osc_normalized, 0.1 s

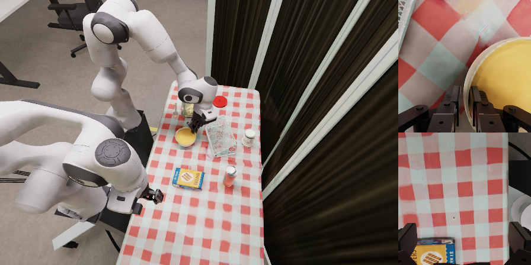R 333 -256 301, -1 -2 -100, -100 2 1, 85. L 414 212 62, -19 -20 -96, -68 -68 28, 11. Camera 554 -424 1023, -10 54 -83, 98 19 0

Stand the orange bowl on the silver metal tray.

[0.000, 0.000, 0.000, 0.000, 0.000, 0.000, -1.00, 0.000, 0.000, 0.000, 0.000, 0.000, 0.000, 1.00]
